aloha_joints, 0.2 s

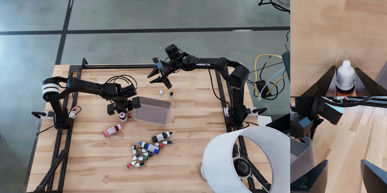R joints -41 116 74 -1 -54 -35, 214 -11 127, -32 86 -39, 94 34 -2, 31. L joints 17 104 57 -29 10 -83, 67 117 16, -10 -27 -96, 15 -96 25, 17. Camera -304 12 1019, 42 1 -91, -1 -100 -1
[0.290, 1.812, 0.993, -0.505, 0.176, -1.450, 0.21, -0.722, 2.024, 1.294, -0.024, -0.944, -0.620, 0.39]

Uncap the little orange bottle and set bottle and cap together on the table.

[0.291, 1.814, 0.996, -0.506, 0.176, -1.450, 0.00, -0.722, 2.024, 1.294, -0.024, -0.944, -0.620, 0.39]
